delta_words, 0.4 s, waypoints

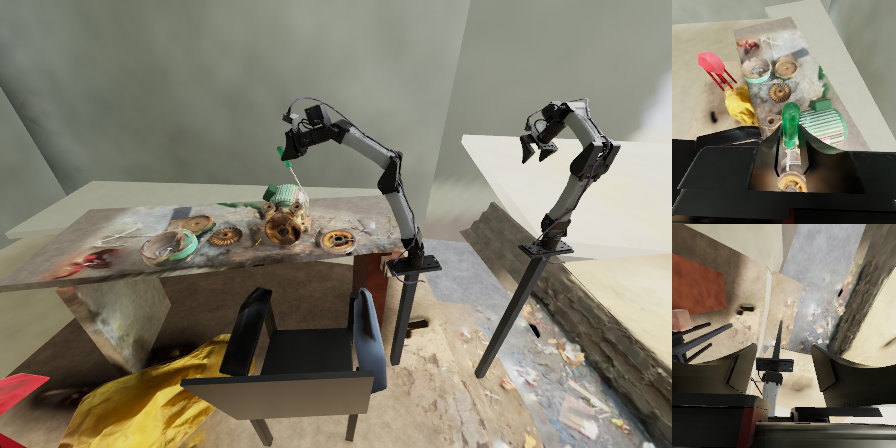R 915 456 1237, -11 88 47, 98 1 22, 87. L -201 367 1041, -92 33 20, 22 2 98, 23. Camera 769, 0 55 84, 100 0 0

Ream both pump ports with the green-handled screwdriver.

R right 0 L right 120 down 100 away 62 tipnear 7 tipright 24 close 23
